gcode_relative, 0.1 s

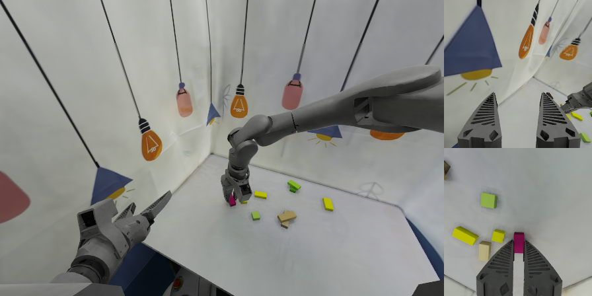R 338 -18 20, 20 7 -98, -30 95 0, 25. L 213 256 171, 93 -1 -38, 11 -95 30, 119. Base. Camera -117 24 588, 84 0 -55, -1 -100 -1

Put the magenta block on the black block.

T1 G91 G1 X-0.1 Y-0.7 Z1.7 A0.0 B0.0 C0.0 S13.0
